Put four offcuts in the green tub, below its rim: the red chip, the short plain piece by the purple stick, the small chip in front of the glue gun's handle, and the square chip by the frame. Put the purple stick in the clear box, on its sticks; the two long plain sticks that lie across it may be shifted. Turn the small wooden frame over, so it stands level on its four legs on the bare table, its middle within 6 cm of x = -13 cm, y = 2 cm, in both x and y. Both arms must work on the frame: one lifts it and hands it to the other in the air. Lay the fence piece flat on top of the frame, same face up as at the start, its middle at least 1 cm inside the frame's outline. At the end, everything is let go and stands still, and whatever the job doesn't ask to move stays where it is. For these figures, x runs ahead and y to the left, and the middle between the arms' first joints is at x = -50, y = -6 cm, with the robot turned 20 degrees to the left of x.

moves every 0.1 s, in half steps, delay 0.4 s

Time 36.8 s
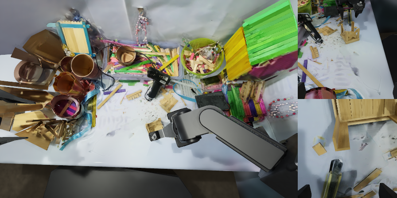C574 R529637261508600503469499595079e585556229 L427597263594535499499500400086e334559211

R462484502497490507500
R491490507
R507490507
R507490507
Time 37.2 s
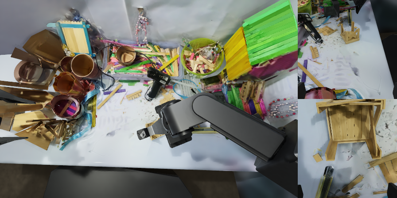C574 R516628262501600499460501592081e581553234 L427597263594535499499500400086e334559211

R507490507
R507490507
R507492505
R504496501
hold
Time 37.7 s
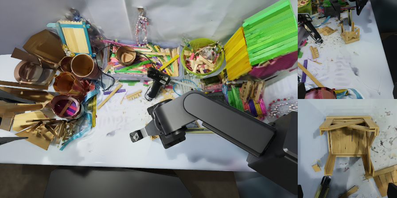C574 R514628262500600499459501591081e578553236 L427597263594535499499500400086e334559211

hold
hold
hold
hold
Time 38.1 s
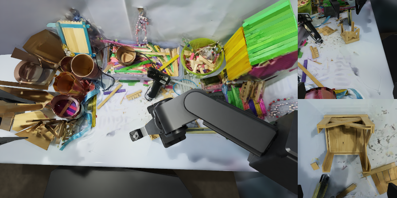C574 R514627263500600500459500591081e578553235 L427597263594535499499500400086e334559211

R500524500504498499500
R496548501506496501500
R491560491
R491558491
R490538502
R488528502
R486518500
R482512499
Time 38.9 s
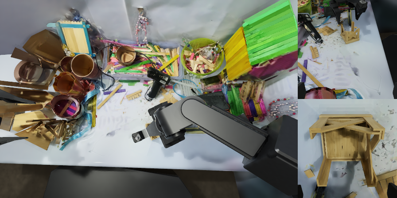C574 R516636263500600502458498591081e578558235 L427597263594535499499500400086e334559211

R482506501
R480506499
R480506499500498502472
R480506499500496502472
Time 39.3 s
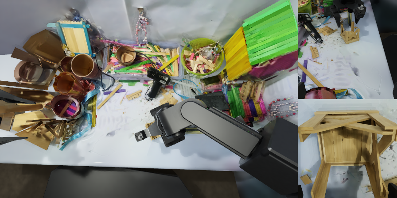C574 R517639263501600502459498591081e578560234 L427597263594535499499500400086e334559211

R486504498500498502484
R494502499500500502494
R498502498500500500494
R500502498500500500494
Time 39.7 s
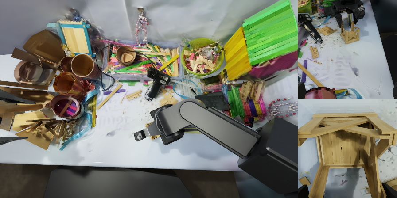C574 R515639263500600502458498591059e578561234 L427597263594535499499500400086e334559211

R498502498500500500504
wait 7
R498474490
R497444482
R498400472
R506366475506496499500
R513396480504502514500
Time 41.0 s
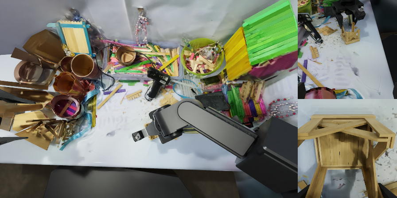C574 R515639263500600502460498592059e578559235 L427597263594535499499500400086e334559211

R507438481500506528500
R510474486496514539500
R509486491495516545500
R514494496495520545500 L520502499501502496500
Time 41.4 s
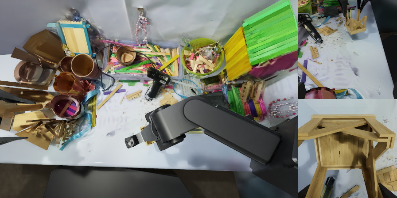C574 R511619259494600502459496591059e582552232 L427597263594535499499500400086e334559211

R516494502495520545500 L542506500501506492500
R519492505495520545500 L574508497498510488500
R520494509495522545500 L591510498498510484500
R521494505494522543500 L598504495499510482500
